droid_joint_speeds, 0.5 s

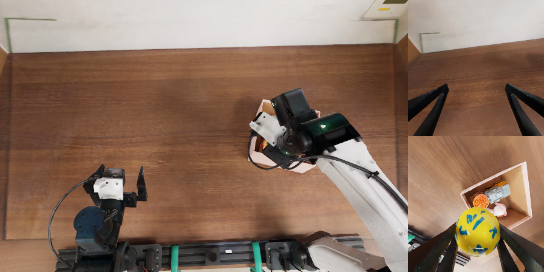R joints 19 79 68 -65 6 -32, 273 -178 173, 25 -1 -97, 74 -64 20, 56. L joints 0 2 7 -23 2 6, 226 241 158, 95 -3 -30, -6 -99 -10, 99. Camera 69 26 794, 36 -1 -93, -3 -100 0

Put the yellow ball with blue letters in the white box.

[-0.45, 0.36, 0.16, 0.09, -0.06, -1.27, 0.63, 0.00, 0.00, 0.00, 0.00, 0.00, 0.00, 0.00]
